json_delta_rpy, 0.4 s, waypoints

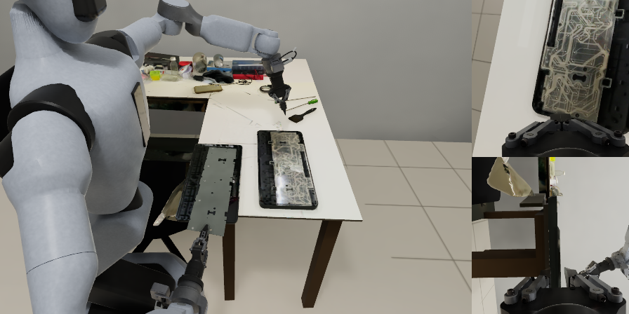R 237 -12 12, 19 98 0, 0 0 100, 20. L 552 490 124, 29 -13 -95, -95 -13 -28, 0. Camera 300 -619 775, 3 78 -62, 100 -4 0

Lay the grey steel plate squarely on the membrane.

{"right": {"position": {"x": 1.8, "y": 5.0, "z": 2.2}, "rotation": {"roll": 0.3, "pitch": -0.2, "yaw": -0.3}, "grip": 0.00}, "left": {"position": {"x": 0.0, "y": 0.1, "z": -0.1}}}
